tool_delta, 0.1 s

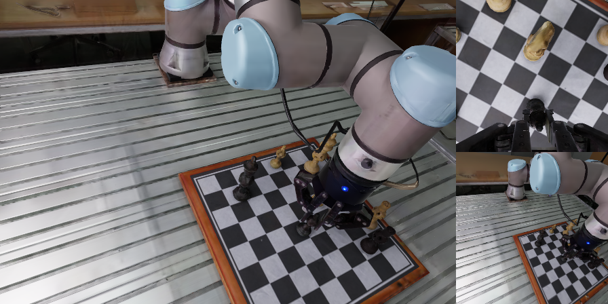R 226 430 239, -1 100 1, 82 1 -57, 21. Camera 500, 12 74 66, 99 -16 0

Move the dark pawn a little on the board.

R500500481500500500479
